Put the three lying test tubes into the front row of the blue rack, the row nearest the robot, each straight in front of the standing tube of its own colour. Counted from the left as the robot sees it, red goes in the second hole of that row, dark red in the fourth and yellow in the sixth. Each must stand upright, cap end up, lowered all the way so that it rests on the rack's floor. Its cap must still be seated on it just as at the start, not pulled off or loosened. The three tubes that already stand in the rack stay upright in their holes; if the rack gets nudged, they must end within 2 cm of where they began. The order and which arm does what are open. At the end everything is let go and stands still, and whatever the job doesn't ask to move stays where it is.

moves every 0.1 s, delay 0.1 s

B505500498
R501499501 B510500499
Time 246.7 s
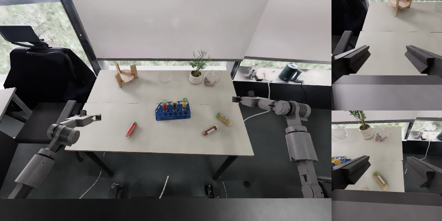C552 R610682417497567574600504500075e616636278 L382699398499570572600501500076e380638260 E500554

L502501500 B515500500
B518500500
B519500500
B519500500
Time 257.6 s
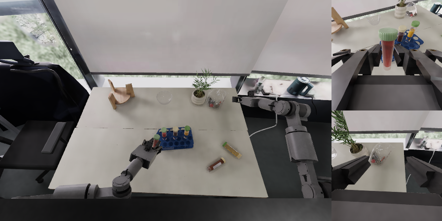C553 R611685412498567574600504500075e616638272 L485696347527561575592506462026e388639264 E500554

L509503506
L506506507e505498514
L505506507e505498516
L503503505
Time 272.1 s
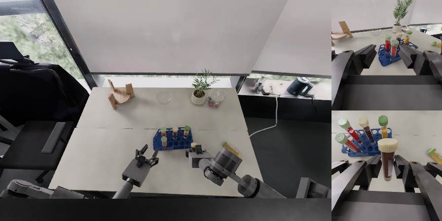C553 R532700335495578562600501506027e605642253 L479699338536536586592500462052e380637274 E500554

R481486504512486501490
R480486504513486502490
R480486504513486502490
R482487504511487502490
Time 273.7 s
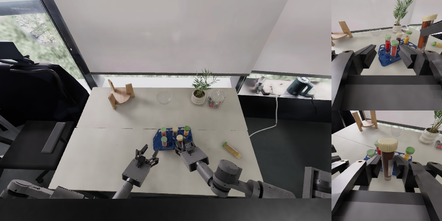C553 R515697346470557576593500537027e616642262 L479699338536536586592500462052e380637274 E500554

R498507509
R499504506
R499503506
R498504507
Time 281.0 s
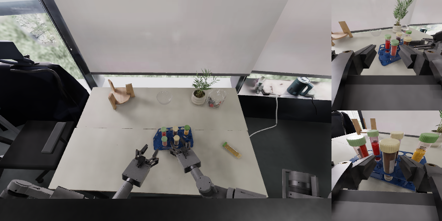C553 R511716357466537586593501537052e603642258 L479699338536536586592500462052e380637274 E500554

R511482475
R521481476493499497500
R528480484488498493500
R531482494485498493500
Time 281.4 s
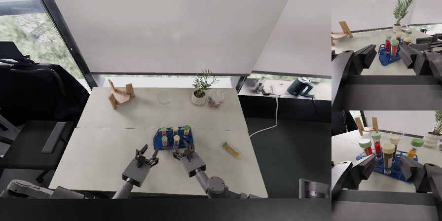C553 R518708349466546582592497540052e614642254 L479699338536536586592500462052e380637274 E500554

R528486500484498492500
R524486500484498493500
R525485501485497492500
R526485501484497491500
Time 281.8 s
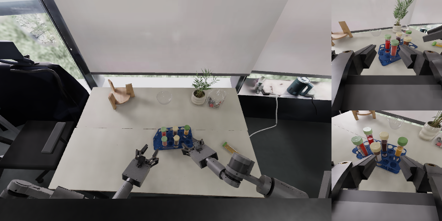C553 R528703348469565569589495544052e625641260 L479699338536536586592500462052e380637274 E500554

R526484503484497491500
R526485502485497491500
R525485501485497491500
R523486502487497492500
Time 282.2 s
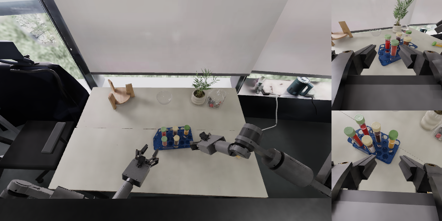C553 R541696348478585548586494551052e628637277 L479699338536536586592500462052e380637274 E500554

R519487503489498493500e493493526
R510493502494499496500e493497512
R501498501
hold
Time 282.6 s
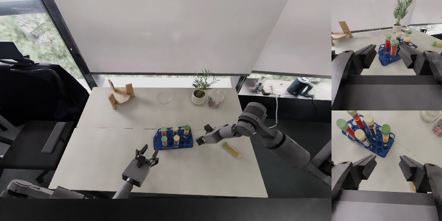C553 R546692349483590539584493553052e627635286 L479699338536536586592500462052e380637274 E500554

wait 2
R503503501500500499500e500500501
R510511504498499496500e499499505
R519520508494498492500e496497510
R527527511491498489500e494495516
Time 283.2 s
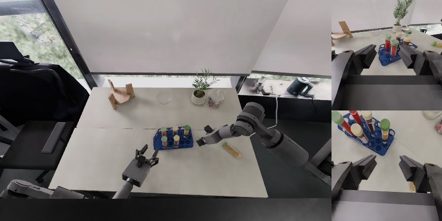C553 R550697350487593535582490556052e626634288 L479699338536536586592500462052e380637274 E500554

R533532511489498488500e494493519
R539533510487497487500e493492521
R543531508486497487500e492490523
R544527505484498488500e492489523
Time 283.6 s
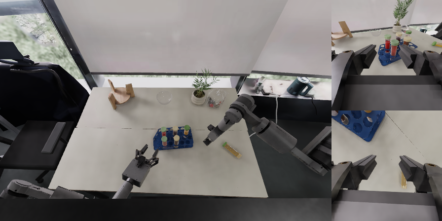C553 R566711354504599517577486562052e622631296 L479699338536536586592500462052e380637274 E500554

R544522501483498490500e490488524
R539516497483498492500e491488523
R535511494483499493500e491488522
R530506493485500495500e492489519
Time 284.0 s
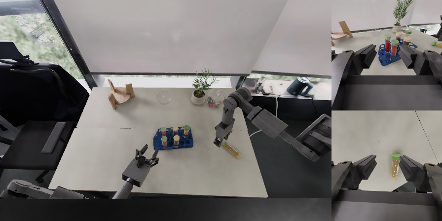C553 R584719353518598491573493567052e619626305 L479699338536536586592500462052e380637274 E500554

R523502493488500498500e495490515
R516501494491500499500e497493510
R507500497495500499500e496496507
R502500499e498498503
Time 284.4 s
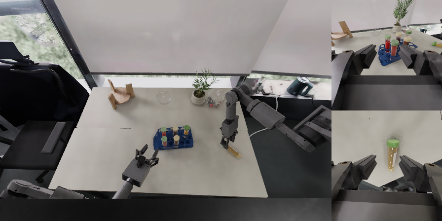C553 R591720350521595478573500568052e617623310 L479699338536536586592500462052e380637274 E500554

hold
hold
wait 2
R503505500
R505511501
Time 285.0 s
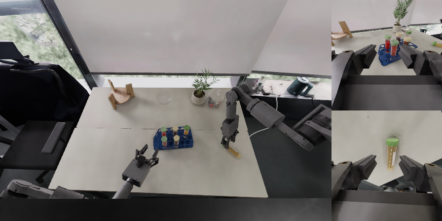C553 R592720350521595477573500568052e617622311 L479699338536536586592500462052e380637274 E500554

R506513501
R506513502
R505511501
R503512501
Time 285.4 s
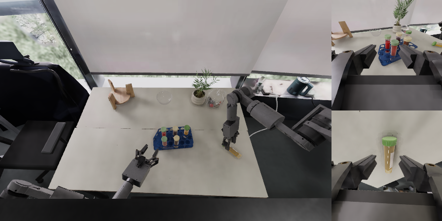C553 R594725351521595477573500568052e616623311 L479699338536536586592500462052e380637274 E500554

R501513500
R500512500
R500512500
R500513500
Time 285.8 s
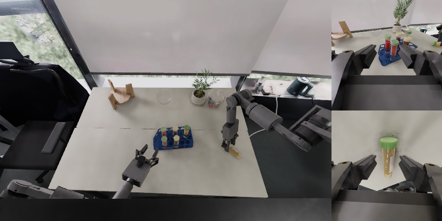C553 R594731350521595477574501568052e614623311 L479699338536536586592500462052e380637274 E500554

R499510500
R499504500500499500462
R500500501500499500462
R500500501500500500472
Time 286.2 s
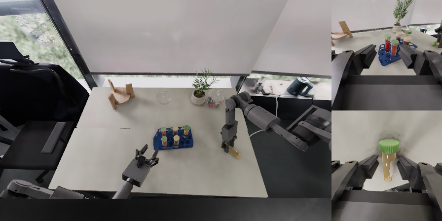C553 R594733350521595477573501568034e613623311 L479699338536536586592500462052e380637274 E500554

R500500500500500500488
R500500500500500500488
R500500500500500500488
R494492499504501503490
R488484498507502505490
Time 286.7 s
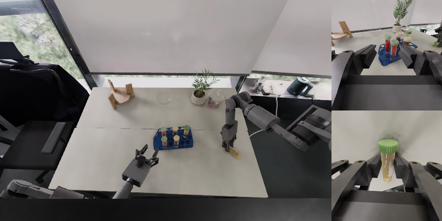C553 R592732352519596480573500569027e616624308 L479699338536536586592500462052e380637274 E500554

R484482495511503507490
R480481494514504509490
R477481492515504510490
R477481493514505509490
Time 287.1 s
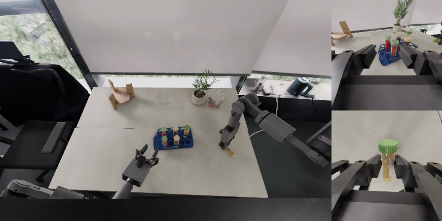C553 R583723349506600498577497563027e628629296 L479699338536536586592500462052e380637274 E500554

R474480493515505510490
R474480494515504510490
R474481493515504509490
R472480494515504509490
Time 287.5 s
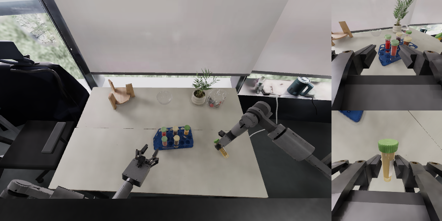C553 R572715347492598521582495556027e636633281 L479699338536536586592500462052e380637274 E500554

R471480493515504510490
R471480493515504510490
R471480492515504510490
R470479492515504510490
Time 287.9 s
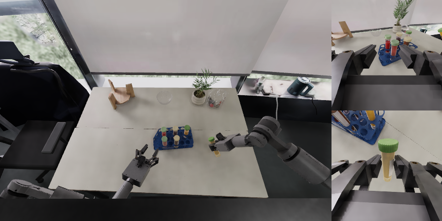C553 R562707346482590540586495550027e639636268 L479699338536536586592500462052e380637274 E500554

R471480493514504509490
R470479492515504509490
R470479492515504510490
R469479492515504510490
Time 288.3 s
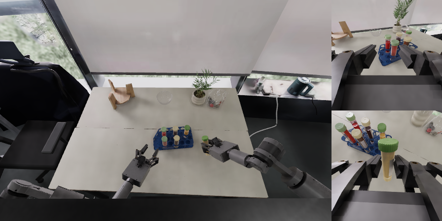C553 R547696343473573563591498542027e635638248 L479699338536536586592500462052e380637274 E500554

R471480493514504508490
R473482492513504508490
R484493499507502505490
R493504505
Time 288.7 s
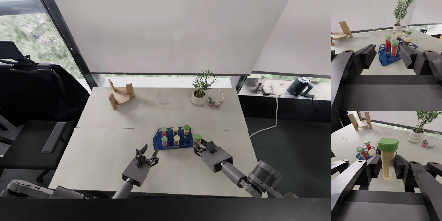C553 R536690340468558575593502537027e629638235 L479699338536536586592500461052e380637274 E500554

R497506509
R496506509
R496506509
R496506509
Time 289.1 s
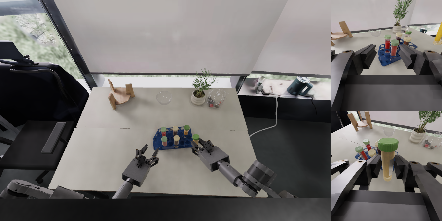C553 R536692344469558576593501537027e627639236 L479699338536536586592500462052e380637274 E500554

R496506509
R496506510
R496506509
R496506509
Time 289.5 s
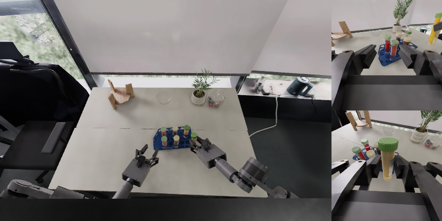C553 R534696349469558576593501538027e625640240 L479699338536536586592500462052e380637274 E500554

R496506509
R496506508
R498504505
R498503505
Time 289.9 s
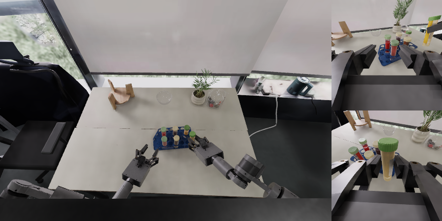C553 R533698352469558576593500538027e623640243 L479699338536536586592500462052e380637274 E500554

R497504506
R498504506
R498503505
R497503505
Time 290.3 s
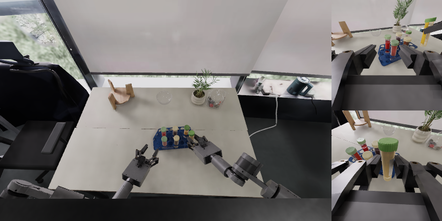C553 R532700354469558576593500538027e622641245 L479699338536536586592500462052e380637274 E500554

R498503505
R498503504
R498502503
R498502503
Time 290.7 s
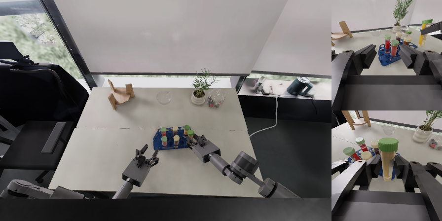C553 R531701355469558576593501538027e621641246 L479699338536536586592500462052e380637274 E500554

R499502504
R499502503
R499502503
R499502503
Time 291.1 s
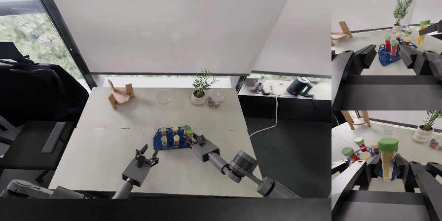C553 R531702357469558576593501538027e620641247 L479699338536536586592500462052e380637274 E500554

R499501502
R499501502
R499501502
R499501502
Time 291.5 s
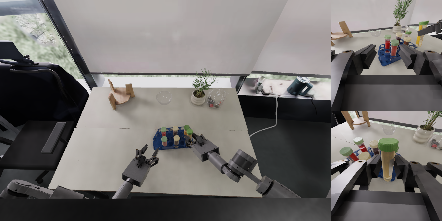C553 R530702358469558576593501538027e620641248 L479699338536536586592500462052e380637274 E500554

R499502503
R498502503
R498501503
R499501502
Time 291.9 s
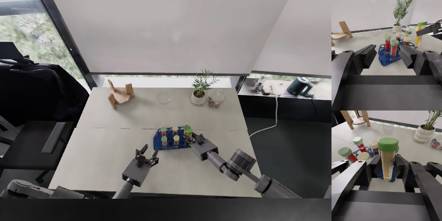C553 R530703359469558576593501538027e619641249 L479699338536536586592500462052e380637274 E500554

hold
hold
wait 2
R498503503
R497505506
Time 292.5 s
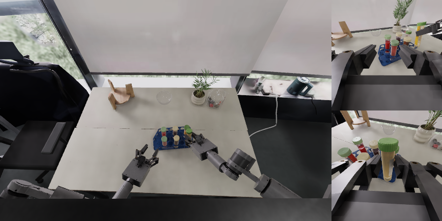C553 R529704359469558576593501537027e618641250 L479699338536536586592500462052e380637274 E500554

R498506507
R498504506
R498504505
R497505506
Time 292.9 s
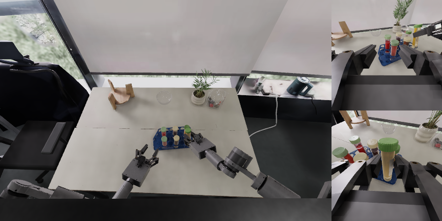C553 R528706362469558576593501537027e617642252 L479699338536536586592500462052e380637274 E500554

R498504505
R498501503
R499501501501500500490
R501502498506500502490
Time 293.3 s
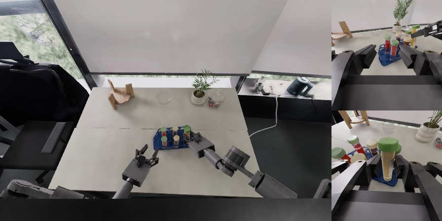C553 R528707364469557576593501537027e615642251 L479699338536536586592500462052e380637274 E500554

R502503494511500504490
R502503493508500502490
R501505492506499501490
R502505494507500502490
